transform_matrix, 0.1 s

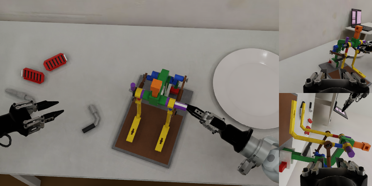R 497 -113 180, 49 87 5, -24 8 97, 34. L 441 252 241, 54 -76 -37, -77 -62 16, 34. Camera 113 -1 1092, 42 3 -91, 8 -100 0
right matrix: -0.838 -0.239 0.490 0.497 0.485 0.083 0.871 -0.113 -0.249 0.967 0.047 0.180; gripper: 0.034
left matrix: 0.347 -0.770 0.536 0.441 -0.196 -0.618 -0.761 0.252 0.917 0.159 -0.366 0.241; gripper: 0.034

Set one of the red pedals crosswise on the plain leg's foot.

right matrix: -0.841 -0.234 0.488 0.492 0.483 0.083 0.872 -0.117 -0.244 0.969 0.043 0.178; gripper: 0.035
left matrix: 0.347 -0.770 0.535 0.441 -0.196 -0.618 -0.762 0.252 0.917 0.160 -0.365 0.241; gripper: 0.035
